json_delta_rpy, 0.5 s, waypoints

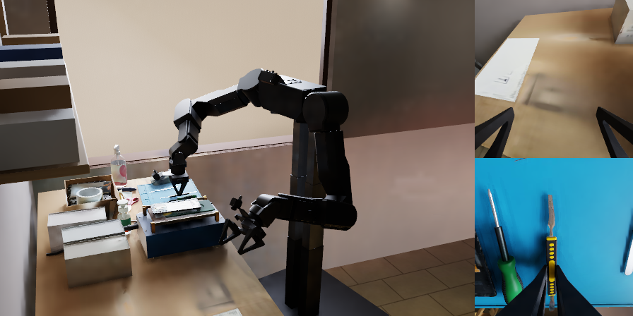R 451 -278 20, -1 -1 -100, -26 -97 1, 10. L 582 337 113, 85 11 -51, 3 -99 -17, 99. Base. Camera 1260 1418 853, -51 -79 -34, -84 54 0

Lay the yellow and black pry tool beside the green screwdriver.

{"right": {"position": {"x": 2.0, "y": 4.2, "z": 1.0}, "rotation": {"roll": 0.0, "pitch": -0.3, "yaw": 0.1}, "grip": 0.00}, "left": {"position": {"x": 0.1, "y": -1.1, "z": -0.5}, "rotation": {"roll": 0.0, "pitch": 0.0, "yaw": -0.3}}}
